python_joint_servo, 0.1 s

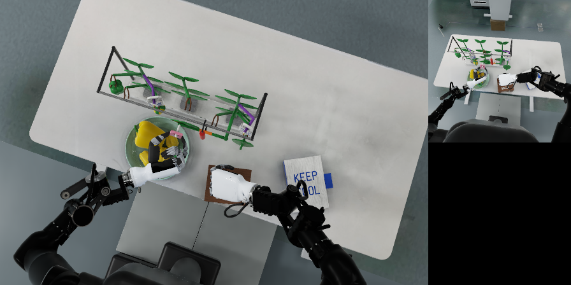R joints 91 -21 -23 78 -126 -22 27, 357 -25 132, 1 1 -100, -24 97 1, 46, tips -27 111 188, -31 178 207, -38 125 157, -59 130 148, -79 136 140. L joints -2 20 -66 -90 -91 25 23, 429 162 188, 100 3 -1, 3 -99 -15, 32, tips 9 112 197, 12 179 203, 23 127 151, 45 133 146, 66 138 140. Camera 279 -9 1560, 12 5 -99, 35 -94 0
right.servo_j([1.588, -0.367, -0.408, 1.364, -2.203, -0.384, 0.477])
right.gripper.move(0.046)
right.move_thumb(-0.027, 0.111, 0.188)
right.move_index(-0.031, 0.178, 0.207)
right.move_middle(-0.038, 0.125, 0.157)
right.move_ring(-0.059, 0.130, 0.148)
right.move_little(-0.079, 0.136, 0.140)
left.servo_j([-0.027, 0.349, -1.154, -1.578, -1.586, 0.429, 0.409])
left.gripper.move(0.032)
left.move_thumb(0.009, 0.112, 0.197)
left.move_index(0.012, 0.179, 0.203)
left.move_middle(0.023, 0.127, 0.151)
left.move_ring(0.045, 0.133, 0.146)
left.move_little(0.066, 0.138, 0.140)

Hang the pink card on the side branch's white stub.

right.gripper.move(0.051)
right.move_thumb(-0.027, 0.112, 0.188)
right.move_index(-0.031, 0.177, 0.207)
left.servo_j([-0.039, 0.333, -1.151, -1.549, -1.593, 0.429, 0.435])
left.gripper.move(0.018)
